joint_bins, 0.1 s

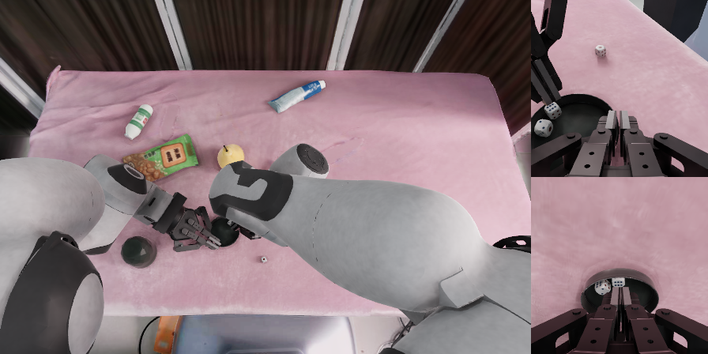R joints 9 23 18 -133 51 150 10, 439 39 45, -12 49 -87, -97 -24 0, 1. L joints -12 33 13 -126 -55 106 119, 399 103 27, -41 -72 -56, -87 49 0, 4. Camera 232 -37 851, 38 0 -93, -3 -100 -1

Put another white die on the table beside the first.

128 129 128 128 128 128 128 3 128 128 128 128 128 128 128 0
